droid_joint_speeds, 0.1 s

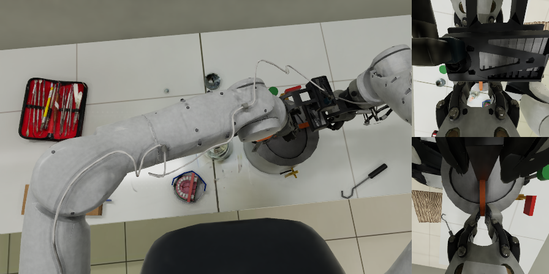R joints 49 -65 -95 -82 -47 -43 -49, 419 -297 167, -11 49 -86, 98 20 -1, 10. L joints -24 -97 20 -72 -19 -6 -40, 405 -227 229, 11 -54 -83, -98 -20 -1, 25. Camera 188 6 993, 26 -3 -97, -10 -100 0

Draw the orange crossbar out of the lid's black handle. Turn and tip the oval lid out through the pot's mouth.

[-0.11, 0.13, -0.07, 0.31, -0.31, -0.02, -0.31, 1.00, 0.01, -0.03, -0.01, 0.05, -0.01, -0.01, -0.04, 1.00]
